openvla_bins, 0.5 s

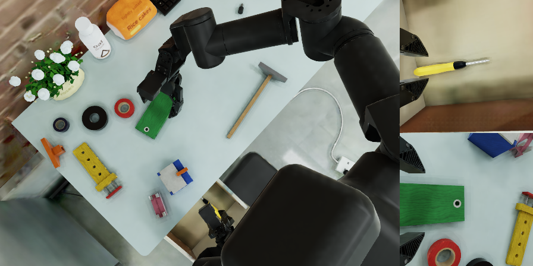R -136 -77 980, -27 57 78, -86 -51 8, 88. L 63 319 1182, -11 -10 99, 81 -59 3, 35. Camera 998, 0 -17 -99

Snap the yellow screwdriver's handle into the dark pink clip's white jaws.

128 128 128 128 128 128 208 129 127 146 117 124 109 86
